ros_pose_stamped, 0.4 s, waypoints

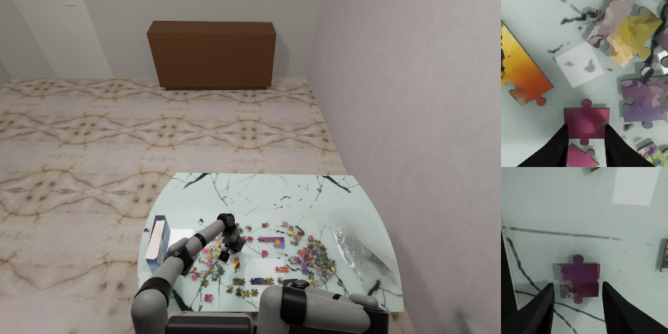R 224 -285 16, 1 -1 -100, 100 8 1, 37. L 450 -23 12, 0 2 -100, 47 88 1, 28. Camera -105 -69 1245, 67 -2 -74, 0 -100 3
right_pose: {position: {x: 0.2238, y: -0.2848, z: 0.0164}, orientation: {x: 0.679, y: 0.734, z: 0.001, w: 0.005}}
right_gripper: {position: 0.0368}
left_pose: {position: {x: 0.4498, y: -0.0228, z: 0.0118}, orientation: {x: -0.241, y: -0.971, z: -0.007, w: 0.003}}
left_gripper: {position: 0.0275}

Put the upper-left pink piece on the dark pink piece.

right_pose: {position: {x: 0.2254, y: -0.2845, z: 0.0215}, orientation: {x: 0.678, y: 0.735, z: 0.001, w: 0.008}}
right_gripper: {position: 0.0591}
left_pose: {position: {x: 0.4482, y: -0.0219, z: 0.0161}, orientation: {x: -0.237, y: -0.972, z: -0.003, w: -0.002}}
left_gripper: {position: 0.0213}
